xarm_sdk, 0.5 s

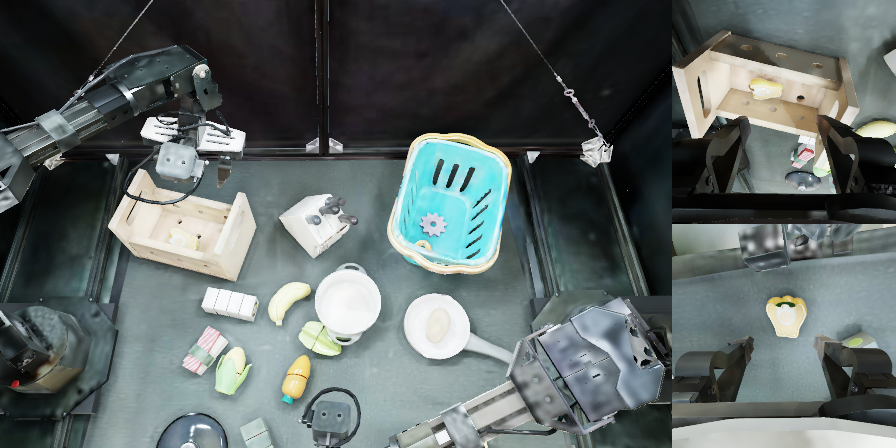R -219 -6 73, -5 -8 -100, 12 99 -8, 61. L 265 214 170, -25 17 -95, -9 -98 -15, 62. Camera -160 -5 850, 44 -2 -90, -1 -100 1
right.set_servo_cartesian([-219.1, -6.0, 73.1, -175.3, -2.2, 173.2])
right.set_gripper_position(843)
left.set_servo_cartesian([264.9, 214.0, 170.0, -170.8, 15.2, -2.9])
left.set_gripper_position(850)

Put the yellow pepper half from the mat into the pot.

right.set_servo_cartesian([-222.1, -8.4, 37.8, -173.9, -1.7, 173.5])
right.set_gripper_position(845)
left.set_servo_cartesian([264.8, 214.0, 170.0, -170.8, 15.3, -2.9])
